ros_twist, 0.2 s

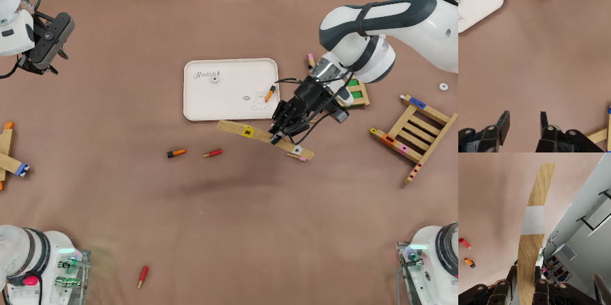R 277 -89 182, -61 67 -42, -75 -32 58, 22. L 429 436 304, 9 -1 -100, -88 46 -8, 37. Camera -82 7 1034, 35 2 -94, -1 -100 -2

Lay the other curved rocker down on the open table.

right_twist: {linear: {x: 0.086, y: 0.081, z: 0.048}, angular: {x: 0.03, y: 0.44, z: -0.53}}
right_gripper: {position: 0.000}
left_twist: {linear: {x: 0.001, y: -0.002, z: -0.003}, angular: {x: 0.00, y: 0.00, z: 0.00}}
left_gripper: {position: 0.037}
